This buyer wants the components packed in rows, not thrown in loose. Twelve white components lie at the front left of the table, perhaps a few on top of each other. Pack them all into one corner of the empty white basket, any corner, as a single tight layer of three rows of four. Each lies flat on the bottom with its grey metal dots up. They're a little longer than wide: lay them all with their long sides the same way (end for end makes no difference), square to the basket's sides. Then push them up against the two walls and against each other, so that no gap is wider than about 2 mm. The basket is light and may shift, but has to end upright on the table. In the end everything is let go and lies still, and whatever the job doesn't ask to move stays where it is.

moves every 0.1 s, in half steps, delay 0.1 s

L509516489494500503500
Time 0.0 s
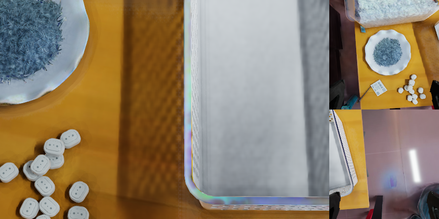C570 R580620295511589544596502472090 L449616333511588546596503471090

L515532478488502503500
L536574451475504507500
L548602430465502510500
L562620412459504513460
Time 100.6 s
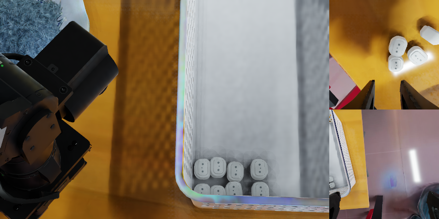C570 R580620295511589543596502472090 L467683296497600498563503577026

L509500511503494496500
L509500507501494496500
L507500505502494498500
L507500505
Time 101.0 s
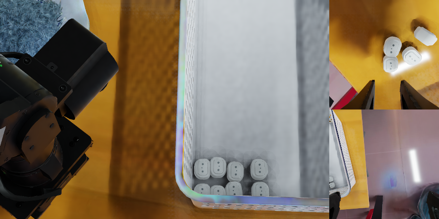C570 R580620295511589543596502472090 L467683297499600499562501578026

L504500503
L504500501
hold
hold
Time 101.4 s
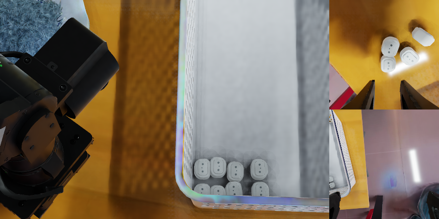C570 R580620295511589543596502472090 L468683297499600500561500580026

hold
L508510501
L512518502502504498500
L510524503
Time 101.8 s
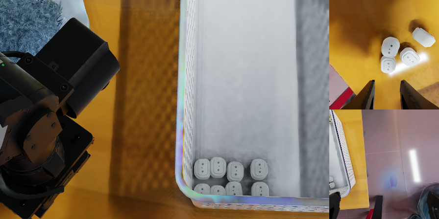C570 R580620295511589543596502472090 L468684297499600500560501580026

L506526499
L502528498
L501528496
L501526496
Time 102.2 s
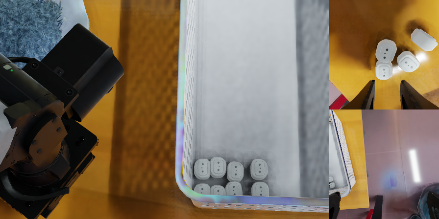C570 R580620295511589543596502472090 L469688298500600501560500580026

L499524494498502500500
L494516499
L486510502496504500500
L483506506
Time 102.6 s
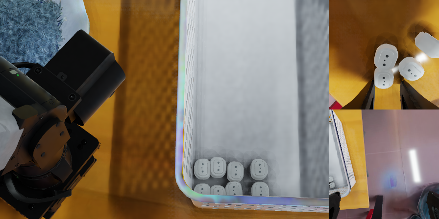C570 R580620295511589543596502472090 L469690298500600501560500580026

L479504507
L486504502498506500500
L492504497
L497502494
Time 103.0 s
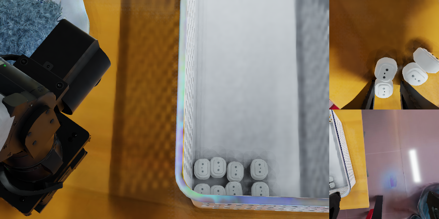C570 R580620295511589543596502472090 L466690300499600500560500580026

L499504492
L499504492498502500484
L499502492498502500484
L499502492498502500491
